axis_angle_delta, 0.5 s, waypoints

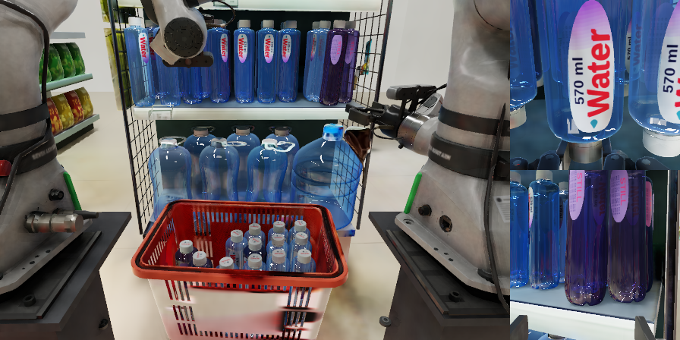R 442 -311 558, 91 39 10, 39 -92 0, 89. L 538 158 775, 98 14 13, -14 99 0, 29. Camera -424 -1 735, 92 -3 -39, -3 -100 1

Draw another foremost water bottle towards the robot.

right position: 0.0 0.0 0.0; rotation: -0.87 0.40 0.30 0.1; gripper: 8.9
left position: -1.3 -0.6 -0.1; rotation: -0.73 0.54 -0.42 0.5; gripper: 4.5
